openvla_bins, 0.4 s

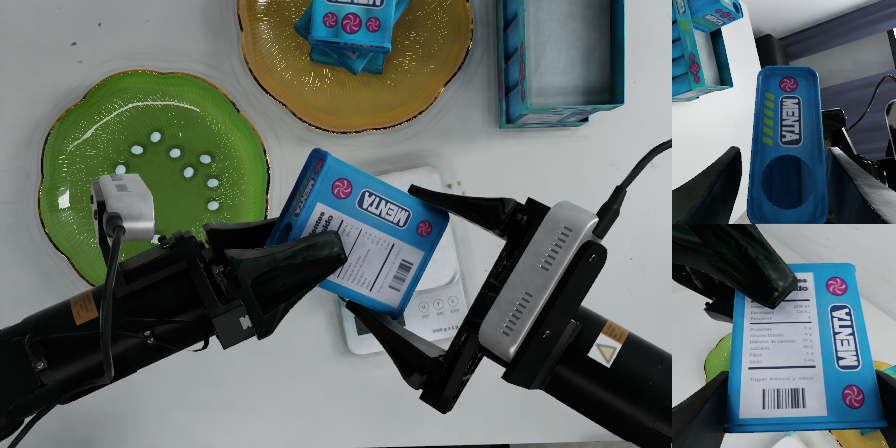R 40 20 489, -80 -45 38, 46 -88 -8, 80. L -16 11 471, 89 -39 22, 32 22 -92, 49. Camera 805, -2 0 -100

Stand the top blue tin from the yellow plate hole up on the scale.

128 128 128 128 128 128 195 128 128 127 128 128 128 69
